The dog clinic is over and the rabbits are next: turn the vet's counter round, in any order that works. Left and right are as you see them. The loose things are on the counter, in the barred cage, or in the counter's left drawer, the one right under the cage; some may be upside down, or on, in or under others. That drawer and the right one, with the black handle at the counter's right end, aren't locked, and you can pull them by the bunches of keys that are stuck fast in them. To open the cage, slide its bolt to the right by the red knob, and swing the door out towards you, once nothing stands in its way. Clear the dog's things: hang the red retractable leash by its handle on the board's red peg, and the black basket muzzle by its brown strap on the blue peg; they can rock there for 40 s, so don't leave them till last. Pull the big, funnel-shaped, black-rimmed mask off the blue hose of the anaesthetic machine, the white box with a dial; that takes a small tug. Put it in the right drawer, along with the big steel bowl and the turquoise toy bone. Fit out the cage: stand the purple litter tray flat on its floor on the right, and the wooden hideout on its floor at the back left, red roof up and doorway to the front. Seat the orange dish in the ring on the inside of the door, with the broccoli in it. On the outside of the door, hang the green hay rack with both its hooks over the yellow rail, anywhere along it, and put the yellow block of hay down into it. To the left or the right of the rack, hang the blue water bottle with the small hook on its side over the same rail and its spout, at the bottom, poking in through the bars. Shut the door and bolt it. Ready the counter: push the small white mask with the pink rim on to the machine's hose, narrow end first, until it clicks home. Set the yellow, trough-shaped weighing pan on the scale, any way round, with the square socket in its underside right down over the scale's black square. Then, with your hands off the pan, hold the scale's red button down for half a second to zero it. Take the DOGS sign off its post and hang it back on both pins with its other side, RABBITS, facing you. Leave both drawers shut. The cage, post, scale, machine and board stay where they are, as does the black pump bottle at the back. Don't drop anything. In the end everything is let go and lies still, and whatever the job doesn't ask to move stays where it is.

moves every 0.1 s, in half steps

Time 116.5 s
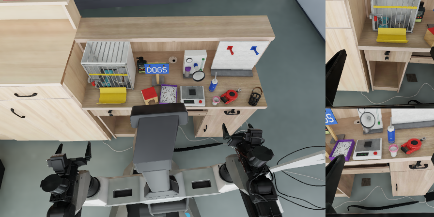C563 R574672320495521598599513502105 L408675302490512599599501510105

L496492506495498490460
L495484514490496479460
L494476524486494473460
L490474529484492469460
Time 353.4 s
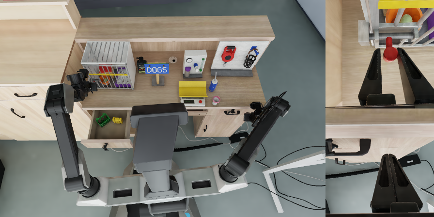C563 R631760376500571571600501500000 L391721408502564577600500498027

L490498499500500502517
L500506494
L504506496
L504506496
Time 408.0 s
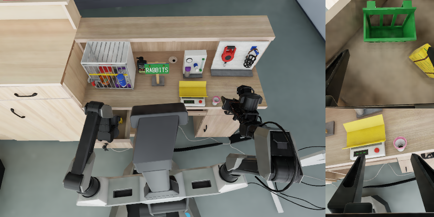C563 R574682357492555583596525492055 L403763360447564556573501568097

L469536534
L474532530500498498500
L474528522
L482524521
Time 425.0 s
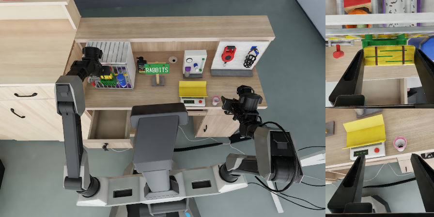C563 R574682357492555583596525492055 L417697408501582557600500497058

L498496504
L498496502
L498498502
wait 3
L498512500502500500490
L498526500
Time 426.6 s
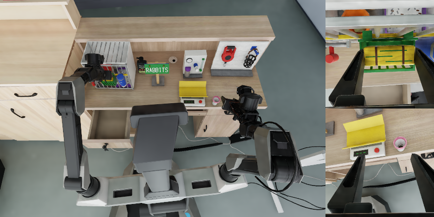C563 R574682357492555583596525492055 L416706409502581559600500497058

L500514502
L500516502
L500514500
L500510498
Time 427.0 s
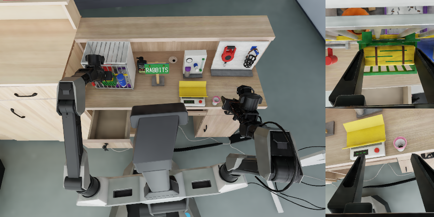C563 R574682357492555583596525492055 L416708409502581559600500497058

hold
hold
hold
hold
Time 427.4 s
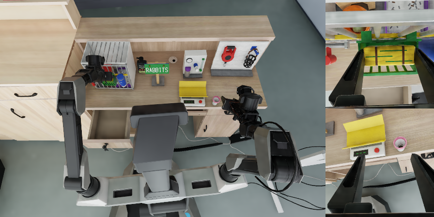C563 R574682357492555583596525492055 L416709409502581559600500497058

R501514512488498497516 L500500500500500500514
R502530522478496494516 L500500500500500500510
R503544536470494494508 L499476484500500500507
R505554541462492493500 L499456466
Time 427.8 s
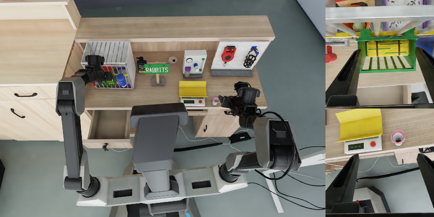C563 R574688361492567574598520493070 L416706407502581559600500497067

R505558543460492493500 L498436456
R507558543462494493500 L498430456
R504540526474496496500 L500460470
R504540528474496496500 L501488486
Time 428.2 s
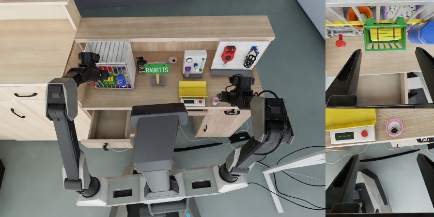C563 R575696368492581558599515492070 L416695401502580561600500497067

R503546534468494493500 L502506494
R504556545463492491500 L502506496
R503562540458492493500 L502504498
R503562542460492493500 L502504498
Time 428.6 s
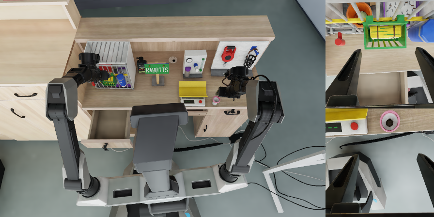C563 R577704375495593537600508494070 L416695401502580560600500497067

R503560540462492493500
R500544526474494496500
R498540522478494496500
R500536520478494494500
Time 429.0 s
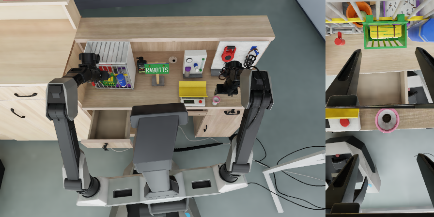C563 R578712380497598519600503497070 L416696401502580560600500497067

R500532526480496494500
R499532516482496497500
R497526514486496499500
R499522510488496499500
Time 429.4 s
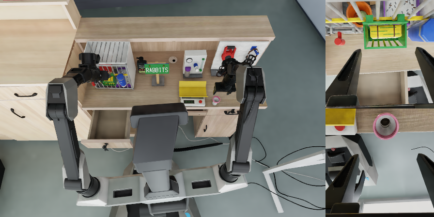C563 R578716384499600509600501499070 L416696401502580559600500497067

R499518512490496497500
R499516510490498497500
R497516510490498497500
R499516510490496497500
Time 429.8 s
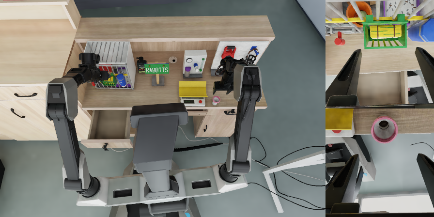C563 R578718386500600503600500500070 L416696401502580559600500497067

R498512506494498500500
R498508502
R498504500
hold
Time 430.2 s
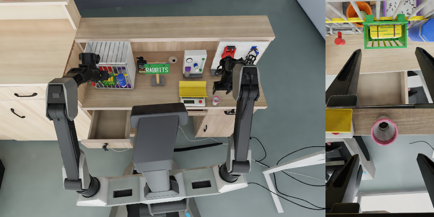C563 R578720386501600502600499500070 L416696401502580559600500497067

hold
hold
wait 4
R498522500
R500544500
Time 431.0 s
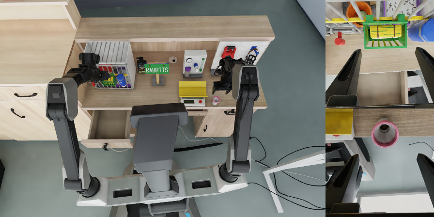C563 R578721387501600502600499501070 L416696401502580559600500497067

R500562496
R500568494
R500564494
R500558494
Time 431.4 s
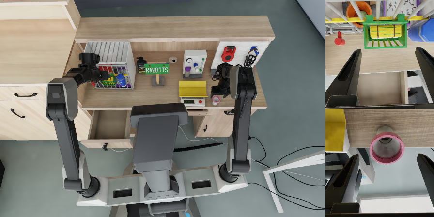C563 R578733387501600502600499501070 L416696401502580559600500497067

R500538494
R500530496
R500528500
R500518500498500500460
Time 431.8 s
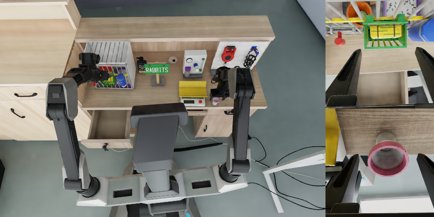C563 R578739386501600501600499501063 L416696401502580559600500497067

R500510496498500500460
R500504498500500500460
R500500500500500500460
R500500502500500500460
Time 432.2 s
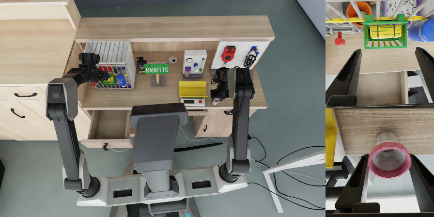C563 R578739386500600501600500501045 L416696401502580559600500497067

R500500502500500500460
R500476500
R500450500
R500458504
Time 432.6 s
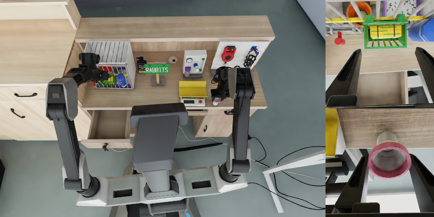C563 R578736385500600499600500501045 L416696401502580559600500497067

R501476510
R500492502
hold
hold
R491488511512500499490
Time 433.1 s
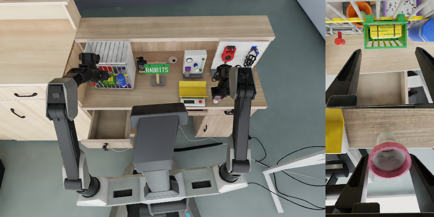C563 R578734386501600502600499501045 L416696401502580559600500497067

R482480523524500500490
R471470534534498501490
R469462540538498499490
R467462537540498499490
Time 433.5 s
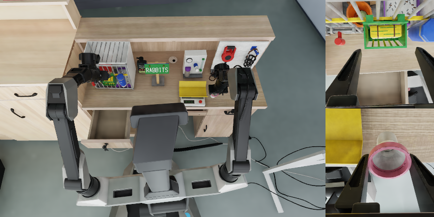C563 R573729393501597524600499501045 L416696401502580559600500497067

R465464535540498501490
R466468529540500501490
R466468527540500501490
R464470521538498501490
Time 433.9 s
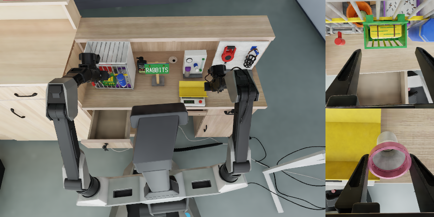C563 R566724400500586550600499501045 L416696401502580559600500497067

R464470519538498501490
R463472517538498503490
R463474513538498503490
R465476511538498503490
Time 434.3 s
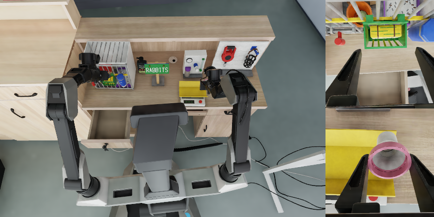C563 R559718404498569572600500502045 L416696401502580559600500497067

R465480511538498503490
R465486511538498503490
R463494507534498503490
R465498505530498500490
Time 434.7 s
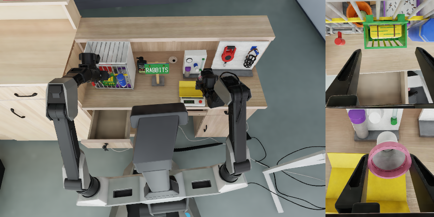C563 R553712408497546589600502503045 L416696401502580559600500497067

R469498508528498500490
R476502504520498500490
R487510507510500501490
R493510511504500500490
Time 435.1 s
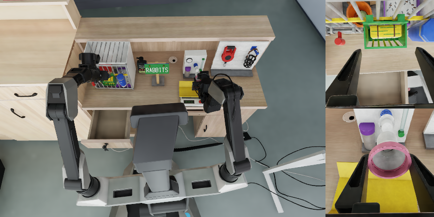C563 R549711409496534594600502504045 L416696401502580559600500497067

R499508514504500500490
R499502516506500500490
R499502516506500498490
R499502518506500498490
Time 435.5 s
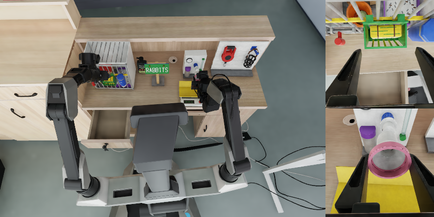C563 R548712412495531595600502504045 L416696401502580559600500497067

R499502512
R502500506
hold
R502496502
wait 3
R504498506
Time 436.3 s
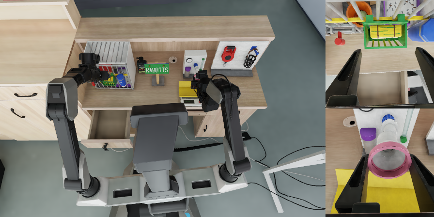C563 R548713413495530595600502504045 L416696401502580559600500497067

R505498510500504500490
R507500513
R505502510500504500490
R505502506
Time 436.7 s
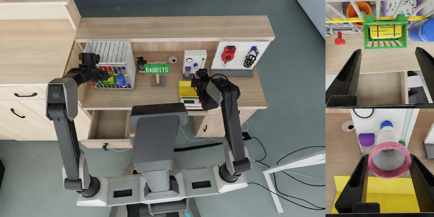C563 R548711415497529596600502503045 L416696401502580559600500497067

R504504502
R504504500
R502504500
R502504498
R502504498
R502504498
R502504500
hold
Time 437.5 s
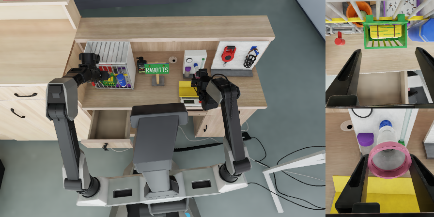C563 R549712415497529596600501502045 L416696401502580559600500497067

hold
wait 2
R500502502498502500490
R502504504
R499502510
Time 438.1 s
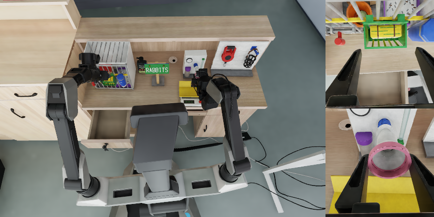C563 R549713416499530595600501501045 L416696401502580559600500497067

R499504512
R499506514
R501506514
R501504514
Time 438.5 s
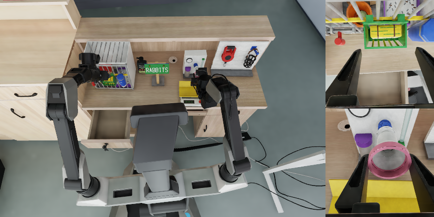C563 R549713418499531595600501501045 L416696401502580559600500497067

R501504514
R503504514
R501504514
R501502514
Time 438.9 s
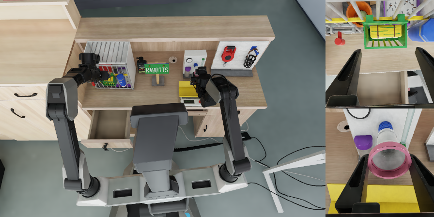C563 R549714421498531595600502501045 L416696401502580559600500497067

R501502514
R501502510
R502500504
R500500500
hold
R500500498
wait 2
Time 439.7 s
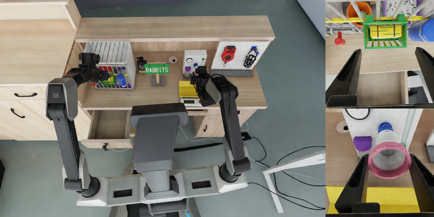C563 R549715421499531595600501501045 L416696401502580559600500497067

R500498500500500500516
R500498500500500500516
R500500500500500500513
hold
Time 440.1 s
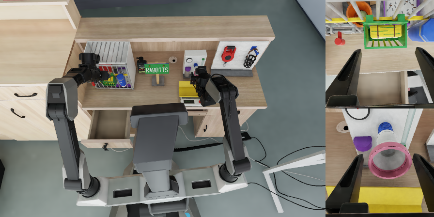C563 R549715421499531595600501501060 L416696401502580559600500497067

hold
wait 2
R500490474
R500482446
R500486428496500500500
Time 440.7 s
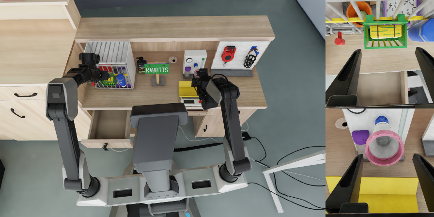C563 R550714415500532595600501500060 L416696401502580559600500497067

R496490423494498502500
R495496443494498502500
R500514450488498499460
R502534446482498501460
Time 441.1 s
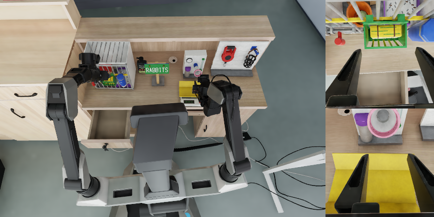C563 R551716404499538593600501501036 L416696401502580559600500497067

R505546438478500500460
R505546438476500498474
R505544438476498498489
R506540444478500500500
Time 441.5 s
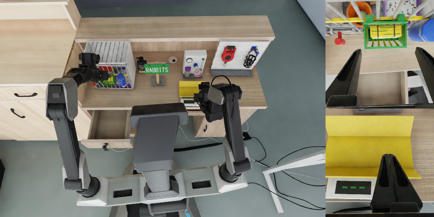C563 R552724392500551586600501500000 L416696401502580559600500497067

R506530456484500501500
R503522464488498499500
R503520468488500499500
R500518470488500499500
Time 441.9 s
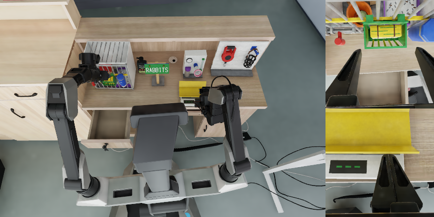C563 R554729385500559581600501499000 L416696401502580559600500497067

R500514474490498499500
R500510480494498500500
R501508484494500500500
R499510484494500502500
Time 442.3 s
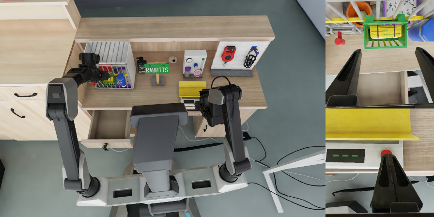C563 R554731382500562578600500499000 L416696401502580559600500497067

R499510484494500502500
R499510484494500500500
R499508486
R499504490
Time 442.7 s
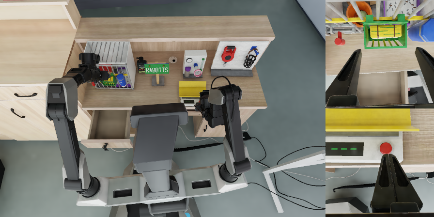C563 R555732380500564577600500499000 L416696401502580559600500497067

R498502496
R496502498
hold
hold
hold
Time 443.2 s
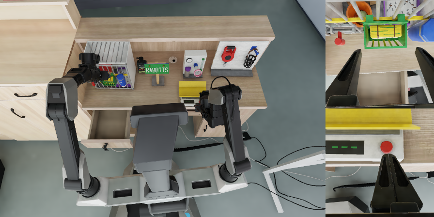C563 R554732380500564577600501499000 L416696401502580559600500497067

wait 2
R501514514
R502526526
R502526528
R504526520
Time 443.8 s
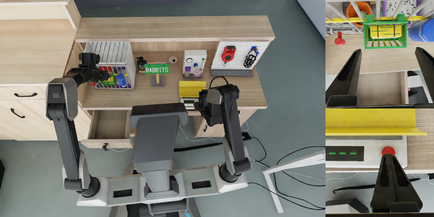C563 R554735383500564577600501499000 L416696401502580559600500497067

R503524516
R503522514
R503518512
R503516508
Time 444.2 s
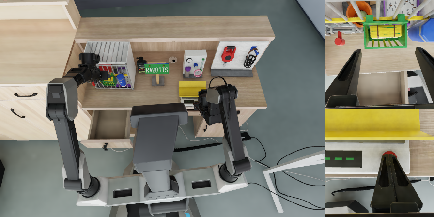C563 R554739386500564577600501499000 L416696401502580559600500497067

R504518502
R502514500
R502514502
R502516500
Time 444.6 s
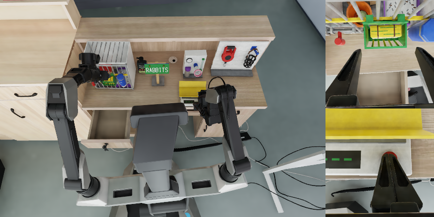C563 R554740386500564577600501499000 L416696401502580559600500497067

R502514498
R502512498
R502512496
R504512496
R504510496
R504510494
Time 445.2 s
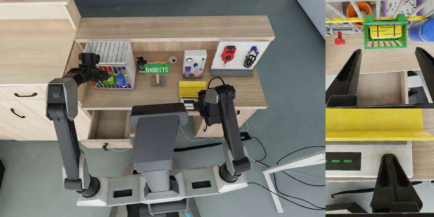C563 R554740387500563578600501499000 L416696401502580559600500497067

R502510494
R502510496
R502510496
R502510494
R504510494
R502510494
R502510494 L504516476496498500500
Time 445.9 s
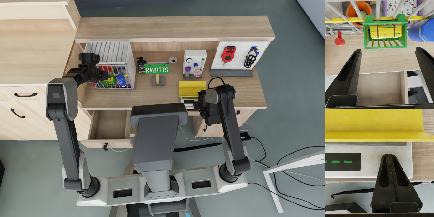C563 R554740387500563578600501499000 L416696400502581559600500497067

R502510494 L508534450494498500500
R502510494 L508534454492500499500
R502510494 L510530455494500500500
R502510494 L512534449494500500500
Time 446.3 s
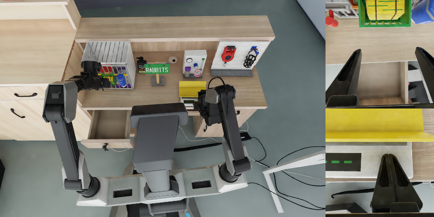C563 R554740387500563578600501499000 L416704391501583555600500498067

R502510494 L513544435490500501500
R505510492 L509528459
R503492488 L509526459496500500460
R503474486 L510532451496500500460
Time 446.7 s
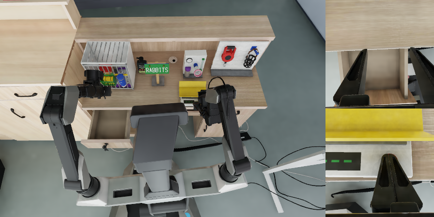C563 R554740386500564577600501499000 L418710382501585552600500498042

R503460486 L511544435492500501460
R498464496 L507528458494500500467
R497454488504500502540 L509528459494500500480
R496444472504500502540 L510532453496498500500
